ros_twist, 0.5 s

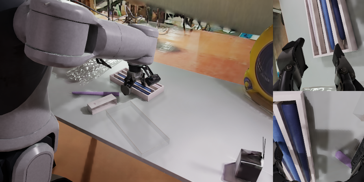R 460 -82 34, -12 -8 -99, -98 16 10, 121. L 528 115 101, 24 -81 -53, -68 25 -69, 44. Camera -254 -623 665, 66 49 -57, 60 -80 0

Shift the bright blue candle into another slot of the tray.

right_twist: {linear: {x: -0.001, y: 0.005, z: 0.019}, angular: {x: 0.00, y: 0.01, z: 0.04}}
right_gripper: {position: 0.121}
left_twist: {linear: {x: 0.010, y: 0.012, z: 0.000}, angular: {x: 0.00, y: 0.00, z: 0.00}}
left_gripper: {position: 0.044}
